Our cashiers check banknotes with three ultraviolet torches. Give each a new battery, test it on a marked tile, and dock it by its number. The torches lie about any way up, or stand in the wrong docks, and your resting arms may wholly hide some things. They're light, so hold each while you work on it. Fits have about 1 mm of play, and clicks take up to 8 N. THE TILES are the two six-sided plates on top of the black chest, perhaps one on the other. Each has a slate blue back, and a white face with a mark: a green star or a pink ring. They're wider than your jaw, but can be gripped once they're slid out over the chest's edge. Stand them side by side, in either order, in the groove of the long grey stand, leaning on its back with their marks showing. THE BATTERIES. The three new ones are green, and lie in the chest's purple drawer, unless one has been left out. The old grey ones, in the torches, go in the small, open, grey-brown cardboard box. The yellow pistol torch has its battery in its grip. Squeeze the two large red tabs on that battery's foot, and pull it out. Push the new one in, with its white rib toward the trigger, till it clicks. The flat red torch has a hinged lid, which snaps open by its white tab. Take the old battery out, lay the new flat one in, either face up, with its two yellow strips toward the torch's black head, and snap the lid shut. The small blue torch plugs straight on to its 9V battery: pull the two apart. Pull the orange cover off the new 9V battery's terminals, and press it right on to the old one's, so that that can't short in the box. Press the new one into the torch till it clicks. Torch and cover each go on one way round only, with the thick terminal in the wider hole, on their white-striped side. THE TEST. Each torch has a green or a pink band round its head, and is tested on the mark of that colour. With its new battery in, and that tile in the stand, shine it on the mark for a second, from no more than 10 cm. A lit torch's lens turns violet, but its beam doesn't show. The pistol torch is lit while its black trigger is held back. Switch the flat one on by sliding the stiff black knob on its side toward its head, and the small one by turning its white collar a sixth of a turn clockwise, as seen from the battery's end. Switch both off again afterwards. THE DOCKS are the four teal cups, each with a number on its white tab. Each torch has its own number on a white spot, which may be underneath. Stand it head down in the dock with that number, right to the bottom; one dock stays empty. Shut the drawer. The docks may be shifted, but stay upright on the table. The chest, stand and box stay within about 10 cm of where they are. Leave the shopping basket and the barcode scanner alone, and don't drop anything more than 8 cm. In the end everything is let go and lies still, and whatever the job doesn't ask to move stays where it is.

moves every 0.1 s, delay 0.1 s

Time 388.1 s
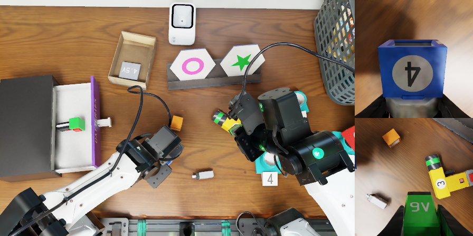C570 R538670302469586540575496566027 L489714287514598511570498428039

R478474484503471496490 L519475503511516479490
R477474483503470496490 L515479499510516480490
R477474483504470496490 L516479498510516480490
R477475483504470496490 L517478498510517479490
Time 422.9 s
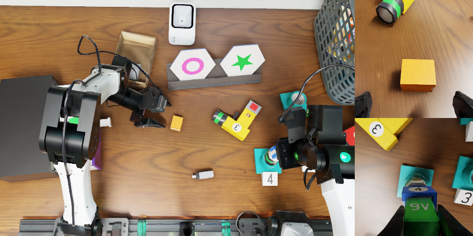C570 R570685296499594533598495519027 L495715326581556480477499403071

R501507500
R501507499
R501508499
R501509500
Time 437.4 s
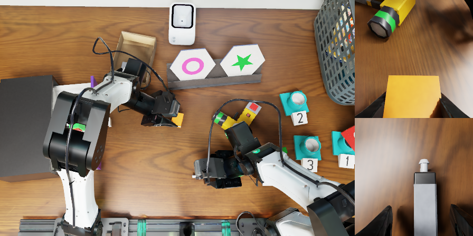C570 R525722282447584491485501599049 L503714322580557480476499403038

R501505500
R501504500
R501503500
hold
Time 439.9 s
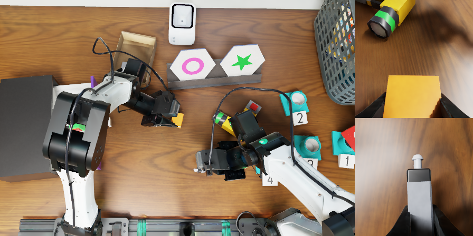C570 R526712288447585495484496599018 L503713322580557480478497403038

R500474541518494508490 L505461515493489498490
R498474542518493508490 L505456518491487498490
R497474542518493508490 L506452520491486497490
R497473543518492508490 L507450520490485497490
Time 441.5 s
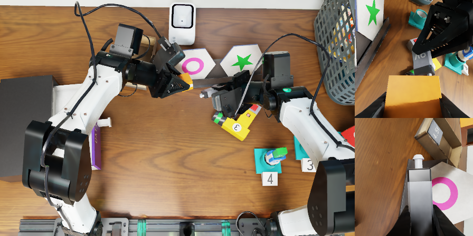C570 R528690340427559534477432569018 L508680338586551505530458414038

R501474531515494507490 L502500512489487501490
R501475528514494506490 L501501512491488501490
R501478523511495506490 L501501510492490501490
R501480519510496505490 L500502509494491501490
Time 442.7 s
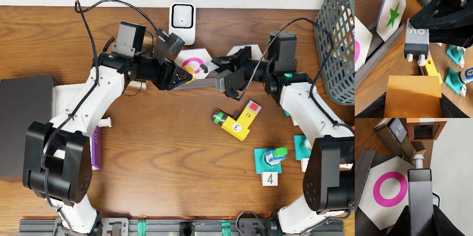C570 R526681354420544541480416550018 L509679343584552514545446429038

R495493500
R497494500
R497493501
R498493501
R498493501
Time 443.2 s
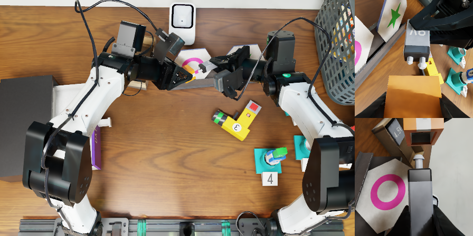C570 R525681354419543541480415549018 L509679343584552514545447428038

R497493501
R498493501
R498495501
R499497501
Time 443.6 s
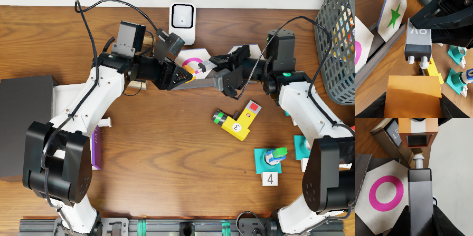C570 R525680354419542540480415549018 L509679343584552514545447428038

hold
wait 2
R497502499
R495503498500500501490
R493505498
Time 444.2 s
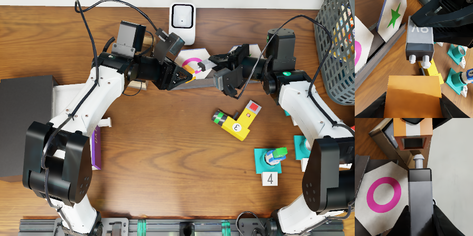C570 R524679354418541540480415548018 L509679343584552514545447428038

R493508496499500502490
R495511495
R498513494497501501490
R500513495497501500490
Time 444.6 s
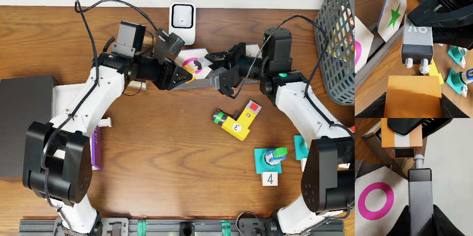C570 R521677355417539540482413546018 L509679343584552514545447428038

R501512495497501500490
R501511495497501499490
R502511495497501499490
R501508496
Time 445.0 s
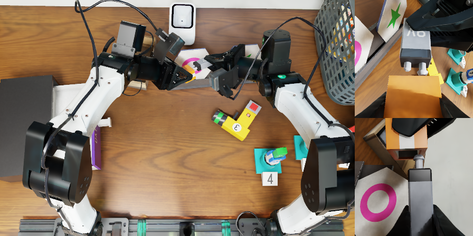C570 R521679354417538540482413547018 L509679343584552514545447428038

R501505498
R501503500
hold
hold
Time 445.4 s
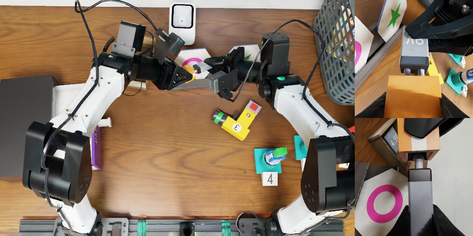C570 R521680353417539540482414548018 L509679343584552514545447428038

hold
hold
hold
hold
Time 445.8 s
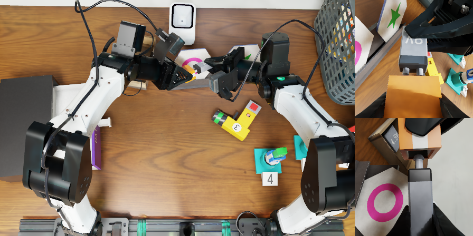C570 R521681353417540540482414548018 L509679343584552514545447428038

R500498499
R500497499501499498490
R500497499
R499495500
R499492502503499499490
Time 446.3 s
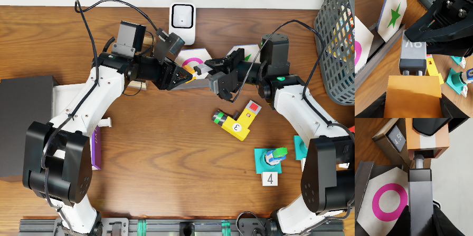C570 R522682352418542539481416550018 L509679343584552514545447428038

R499492502503499499490
R499491502503500500490
R499490503503500500490
R499491502
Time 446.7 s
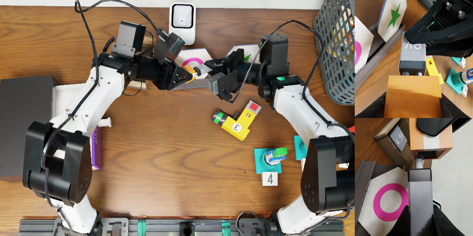C570 R522682352418542539480416550018 L509679343584552514545447428038

R500491502
R500494501
R500495500
R500496500
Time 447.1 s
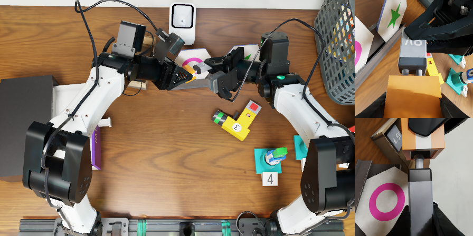C570 R521681353418542540480415549018 L509679343584552514545447428038

R500497499
R500497499
R500498499
hold
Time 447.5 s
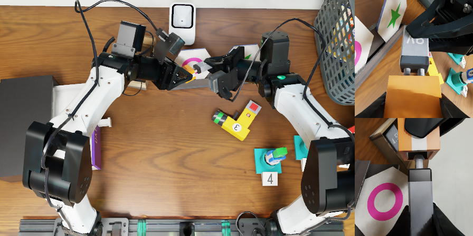C570 R521680353418541540480415548018 L509679343584552514545447428038

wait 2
R498501499
R496501498500499500490
R494501497
R494501497500498500490
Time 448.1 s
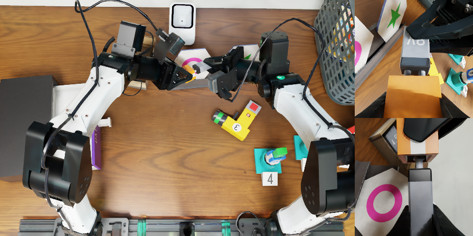C570 R521680353418541540480414548018 L509679343584552514545447428038

R494501497
R494501496500498500490
R493501496
R494501496500498500490
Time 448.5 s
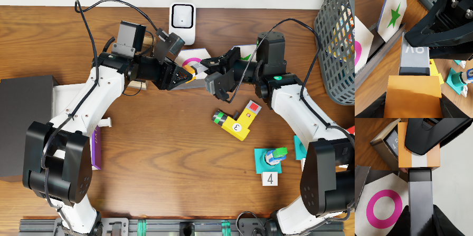C570 R518680352417541538479414547018 L509679343584552514545447428038

R494501496
R493501495500497501490
R490501494
R488501492
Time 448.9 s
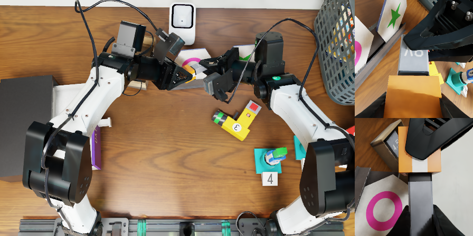C570 R518680351417542538479414547018 L509679343584552514545447428038

R488501492
R487501489499496502490
R486500487498495503490 L502499499
R484500485497494503490 L503499498
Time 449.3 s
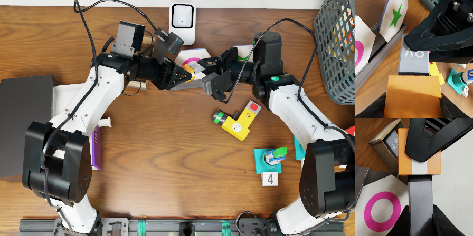C570 R517680352418542539478414546018 L509679343584553515546447429038

R482499483497493504490 L503499498
R480498481497492505490 L504498498
R478498479497490505490 L504498498500502499490
R477497477497489506490 L504498498
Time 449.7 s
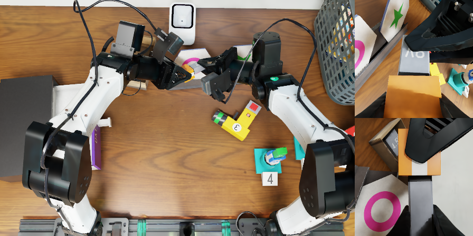C570 R517680352418542539478414546018 L509679344583553515546447429038

R476497476497489506490 L505498498
R477496475496488507490 L505497498
R475496473496487507490 L506497498
R473495472496486507490 L506497498
R471494470496485508490 L506497498
R469494468496484509490 L507497498501502499490
R468493466496484509490 L507497498
R466493464496483509490 L507497498
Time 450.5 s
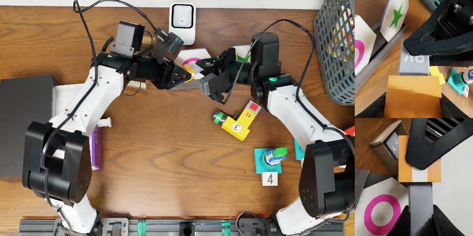C570 R516680351418542539478414546018 L509679344584553515546447429038

R464492462495481509490 L507497498501503499490
R462492460495480510490 L508497498501503499490
R460491458495479511490 L508496498501503499490
R459489457495478511490 L509495499501502498490
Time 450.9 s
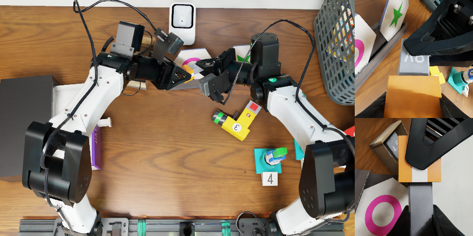C570 R516680351418542539478414547018 L508680343583553515546447428038

R457489455495477511490 L509495499502502498490
R456488454495476512490 L510495499502503498490
R455487452495475512490 L510495498502503498490
R453487449495474513490 L510495498502503498490
R451486447495473513490 L511495498502503498490
R451486447495473513490 L511495498502503498490
R500500500500500500490 L500500500500500500490
hold
R497499498
R496499497
R496499497500498501520
R496499497500498501520
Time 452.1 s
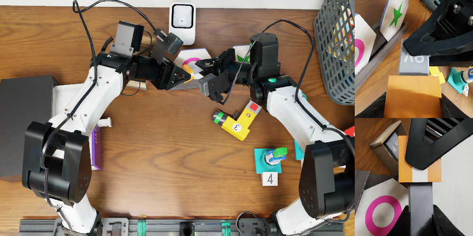C570 R515680351418542539478415547020 L508679343584553514546447428038

R496499497500498501516
R499499498 L497500502
L495500503
L496500502
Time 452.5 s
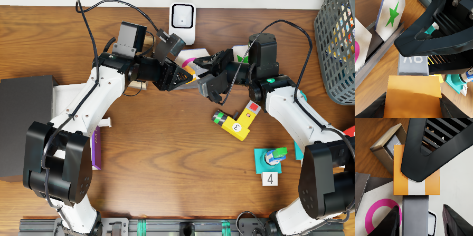C570 R514680350417542538478414547037 L510679342584553513545447428038

R513494494 L498500502
R526488489 L498500502
R524489490 L498500502
R530492490498503501500 L498500501
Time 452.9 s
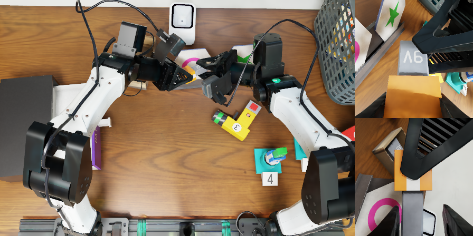C570 R516678348417542536478415548037 L510679343584553513545447428038

R533499485493505501500 L498500501
R533500487493506502500 L497501501
R534502486489509503500 L498501501
R536509484483512505500 L499501501
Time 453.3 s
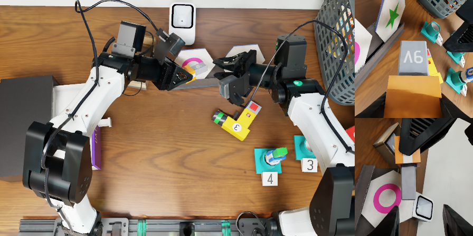C570 R527672345418541540482416551037 L509679343584552514544447428038

R541512483478516506500 L491498509506504505490
R542510484478517507500 L483495518512508509490
R541509484477517507500 L478491529520511512490
R541510484477517508500 L477489532525514513490
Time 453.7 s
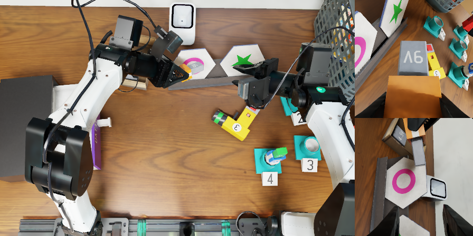C570 R540672340423546544495426567037 L506679345582557511545450426038

R541509485478517508500 L478490531527516514490
R541506486479517508500 L478491531527516514490
R540503487480517507500 L477494531527516514490
R541499489482517507500 L476496530526516515490
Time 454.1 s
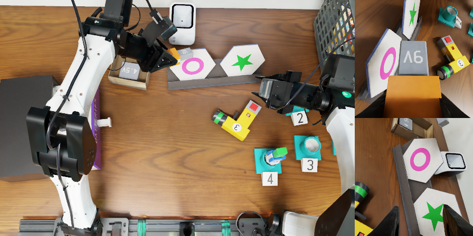C570 R553674334428552546514447583037 L498675354575564513538473412038

R541497490483517506500 L475500530525517515490
R542498490483517506500 L475503530524517516490
R542500490482517506500 L475508530524516516490
R544504491481517506500 L475511529524516516490
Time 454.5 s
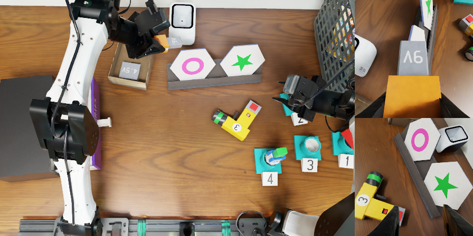C570 R566671329433556548533465587037 L490675364568571517526499403038

R545509491479517506500 L475516527522516516490
R546512490478517505500 L475519527521516516490
R546512490478517505500 L475525527521515516490
R546512489478517505500 L475528527520515516490
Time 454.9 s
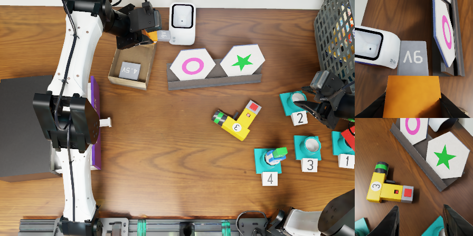C570 R579670324437561548551485585037 L482679373561576525510524403038

R533513493484512503500 L482520518514511512490
R520514497489507502500 L482524517513511512490
R509513499493503501500 L481524523516512513490
R507512499494502502500 L485520517512509510490
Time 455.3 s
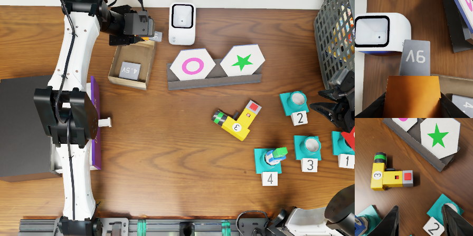C570 R587670322441565548560496580037 L477686379555578530496538408038

R507512499494502502500 L482527516511509511490
R507512499494502502500 L481530519514511512490
R506510499495502501500 L485528513509509510490
R504506499497501501500 L485539508505508510490
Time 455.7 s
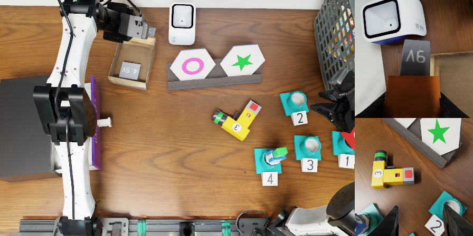C570 R588671322441566546561499580037 L471689387551577539482554418038

R501502500 L487543509506507509490
L490539507505506508490
L493539500500503505490
L496537497498501503490
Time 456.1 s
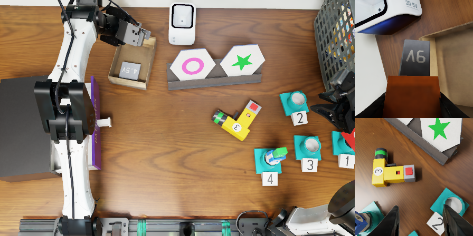C570 R589673322441567545561501579037 L467698392548577543471560425038

L498534496497500502490
L498531495497500502490
L498526496497500501490
L499524496497500501490
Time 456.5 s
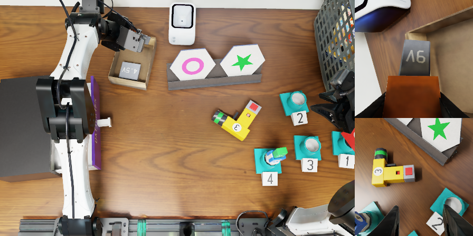C570 R589673322441567545561501579037 L466706392547577544468560427038

L499523496497499501490
L499523495496499500490
L499523495496499500490
L499523495496499500490
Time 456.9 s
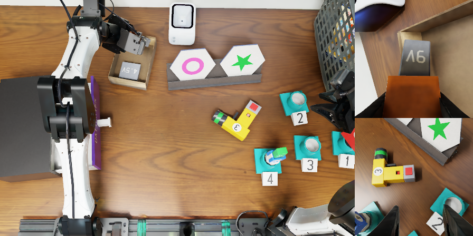C570 R589673322441567545561501579037 L466709392546577544468561427038

L499521495497499500490
L499519495497499500490
L499516495496499500490
L499513495496499500490
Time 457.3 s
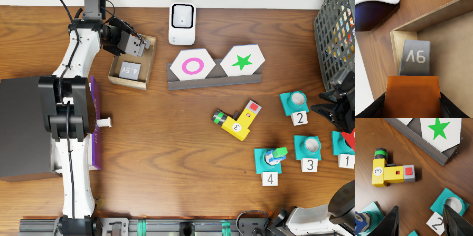C570 R589673322441567545561501579037 L466711392546577544468561427038

L499512495497499500490
L499511496497499500490
L499511495497499500490
L499509496
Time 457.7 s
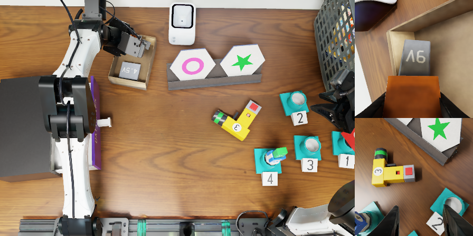C570 R589673322441567545561501579037 L466713392546577543468560427038

L499508497
L499504499
L500502500
hold
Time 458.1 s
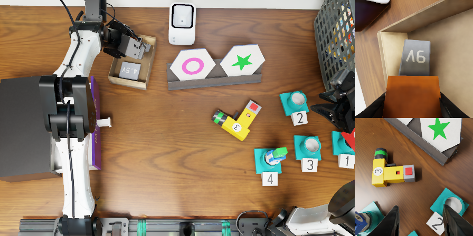C570 R589673322441567545561501579037 L466714391546578542468559426038

hold
hold
L500501500500500500514
L500501500500500500514
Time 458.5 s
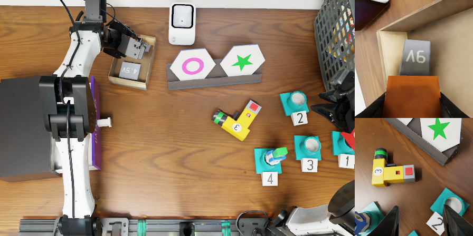C570 R589673322441567545561501579037 L466715391546578542468559425039

L500500500500500500512
hold
hold
hold
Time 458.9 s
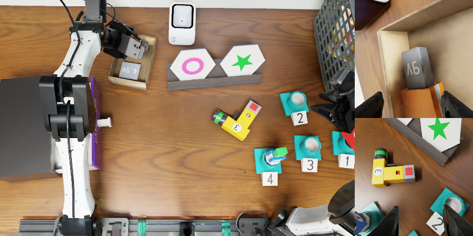C570 R589673322441567545561501579037 L466715391546578542468559425051

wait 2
L500486500
L500472500
L499455500501499501500
L498440505504499501500
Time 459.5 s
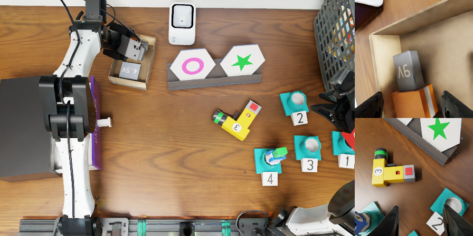C570 R589673322441567545561501579037 L466714388546580538468554422051

L492442494503496503500
L486443485502494504500
L483450478500493505500
L480455473499492506500
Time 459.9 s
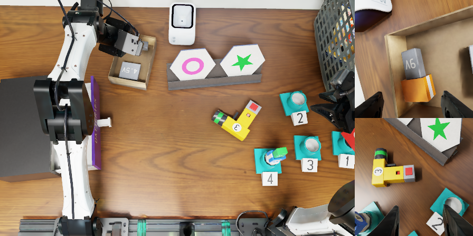C570 R589673322441567545561501579037 L464705384543583535470550419051

L479463469497491507500
L479468465496490507500
L478469464496490507500
L477469463496490507500
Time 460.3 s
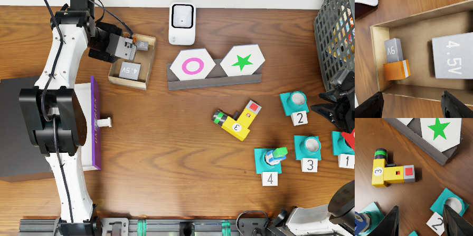C570 R589673322441567545561501579037 L458699373535588531474541412051

L476469463496490508500
L476472463496490508507
L477475463495490508507
L477478462495490508500
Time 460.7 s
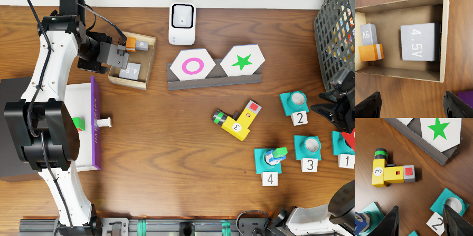C570 R589673322441567545561501579037 L451694361526593525481531407056

L477481462495490508500
L476483461495489508500
L476485461495490508500
L476487461495490509500
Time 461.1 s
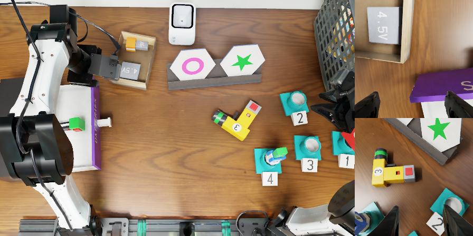C570 R589673322441567545561501579037 L445693349518597519488521403057

L477490460494490509500
L477491461494490509500
L476492461494490509500
L477492463495491508500
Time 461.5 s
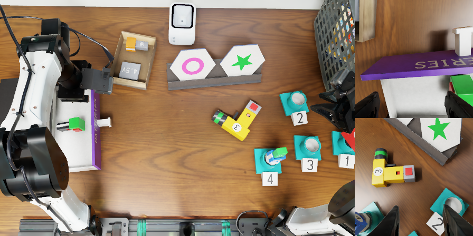C570 R589673322441567545561501579037 L438694335509599508499508400057

L480492466496492508500
L484491473497494507500
L488496480499495506500
L490499486500497504500
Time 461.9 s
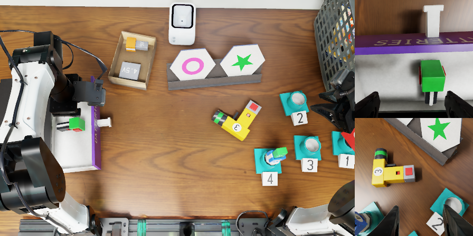C570 R589673322441567545561501579037 L432695324503600501507501400057

L492501488500498504500
L493499494502498503500
L495497495503499503500
L495495496503499503500
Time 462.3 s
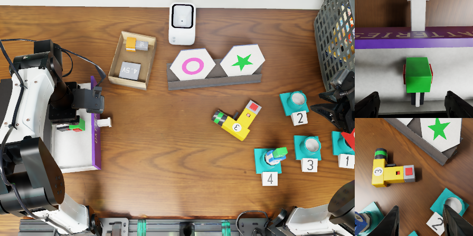C570 R589673322441567545561501579037 L431699320501600496510496401057

L495495496503499503500
L495495497503499503500
L495494497503499503500
L496492498504500503500
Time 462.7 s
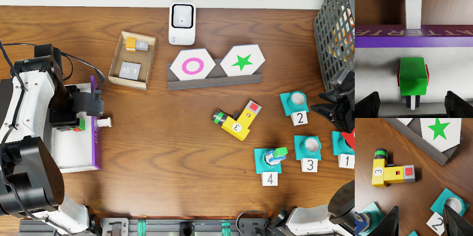C570 R589673322441567545561501579037 L430701319501600495511495401057

L496490500504500503500
L497489501504500503500
L497489501504500502500
L497489501504500502500
